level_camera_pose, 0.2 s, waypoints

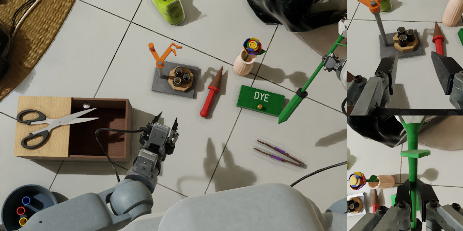R 378 1121 334, -8 88 47, 92 25 -31, 9. L -14 1250 207, 27 59 76, 94 1 -34, 41. Camera 1435, 0 99 17, 100 0 0
R594780333492588547592525469009 L496813302527559576594501466041

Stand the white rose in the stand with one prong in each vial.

R591781336481584551589536473000 L496813302527559576594501466042
